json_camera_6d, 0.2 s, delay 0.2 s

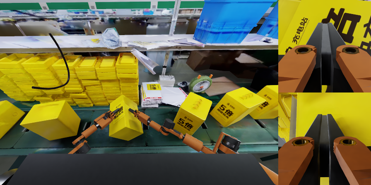R -75 151 810, -77 -36 53, 10 75 65, 0. L -176 146 782, 56 -41 73, 80 50 -33, 0. Base. Camera 921, -1 -71 -70
{"right": {"position": [-0.075, 0.151, 0.810], "rotation": [0.633, -0.555, 0.539, 0.103, 0.751, 0.653], "gripper": 0.000}, "left": {"position": [-0.176, 0.146, 0.782], "rotation": [0.226, -0.766, -0.601, 0.800, 0.498, -0.334], "gripper": 0.000}, "base": [0.000, 0.000, 0.000]}

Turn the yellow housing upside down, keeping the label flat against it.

{"right": {"position": [-0.082, 0.153, 0.809], "rotation": [0.635, -0.556, 0.536, 0.115, 0.754, 0.647], "gripper": 0.000}, "left": {"position": [-0.184, 0.151, 0.783], "rotation": [0.234, -0.774, -0.589, 0.800, 0.497, -0.336], "gripper": 0.000}, "base": [0.000, 0.000, 0.000]}
